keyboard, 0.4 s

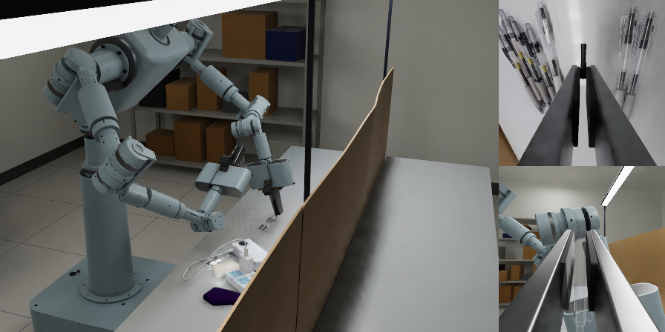R -30 567 1708, 38 -47 80, 90 -1 -44, 9. L 100 805 1765, 25 96 -9, -87 26 41, 5. Camera 867, 0 34 94, 100 0 0

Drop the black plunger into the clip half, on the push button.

R> x6 L> a5 r45 s9 i1 e26 l16 x2
